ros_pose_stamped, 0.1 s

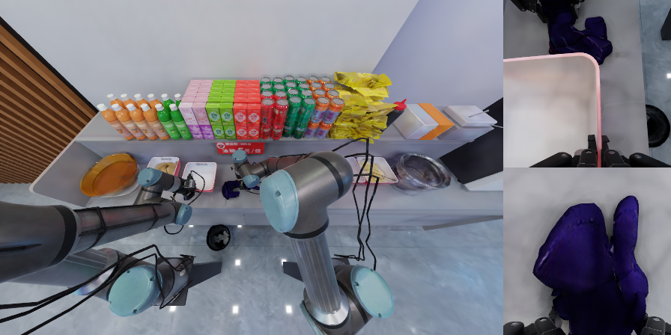R 507 67 7, -1 1 -100, -100 1 1, 72. L 409 325 112, 21 -25 -94, -98 0 -22, 6. Camera 82 4 877, 54 0 -84, 0 -100 0
right_pose: {position: {x: 0.5073, y: 0.0669, z: 0.0070}, orientation: {x: 0.705, y: -0.710, z: -0.005, w: 0.001}}
right_gripper: {position: 0.0723}
left_pose: {position: {x: 0.4086, y: 0.3253, z: 0.1123}, orientation: {x: 0.688, y: -0.707, z: 0.166, w: 0.013}}
left_gripper: {position: 0.0055}

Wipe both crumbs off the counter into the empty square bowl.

right_pose: {position: {x: 0.5461, y: 0.0475, z: 0.0080}, orientation: {x: 0.846, y: -0.533, z: -0.002, w: -0.001}}
right_gripper: {position: 0.0629}
left_pose: {position: {x: 0.3455, y: 0.2634, z: 0.1154}, orientation: {x: 0.687, y: -0.706, z: 0.168, w: 0.012}}
left_gripper: {position: 0.0002}
